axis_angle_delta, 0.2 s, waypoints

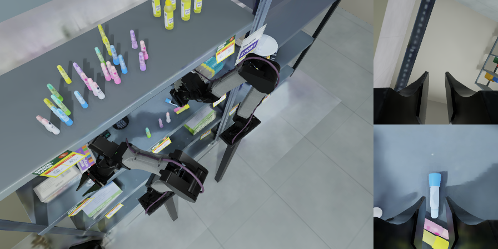R 317 -75 46, 77 35 -53, 42 -91 0, 28. L 152 459 150, 9 82 -56, -91 -17 -38, 24. Camera -228 296 967, 37 -31 -87, -64 -77 0

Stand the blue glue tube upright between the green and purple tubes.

right position: -0.1 0.1 -1.3; rotation: 0.21 0.76 -0.62 0.4; gripper: 2.9
left rotation: 0.16 0.09 -0.98 0.7
